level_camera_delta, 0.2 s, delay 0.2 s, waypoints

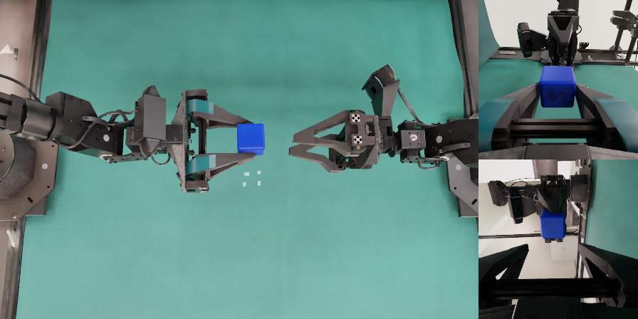R 84 613 162, -100 1 0, 1 100 -3, 62. L 7 613 171, 100 2 2, 2 -2 -100, 40. Camera 792, -1 97 22, 100 1 0

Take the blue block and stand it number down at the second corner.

R499494500501500502500 L502498497501499500460
